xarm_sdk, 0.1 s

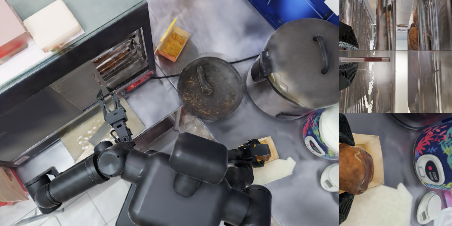R 285 -331 104, 35 -63 -69, -87 -50 1, 73. L 247 441 350, 68 73 -8, -73 68 0, 23. Camera 7 49 1428, 22 9 -97, 36 -93 0
right.set_servo_cartesian([285.4, -330.6, 103.6, 179.4, -46.0, -59.6])
right.set_gripper_position(658)
left.set_servo_cartesian([247.1, 440.6, 349.9, -176.9, 85.2, -129.7])
left.set_gripper_position(203)

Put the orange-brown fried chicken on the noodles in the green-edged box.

right.set_servo_cartesian([285.8, -327.3, 87.6, 179.4, -46.0, -61.1])
right.set_gripper_position(563)
left.set_servo_cartesian([247.2, 440.7, 350.0, -177.4, 85.3, -130.2])
left.set_gripper_position(196)
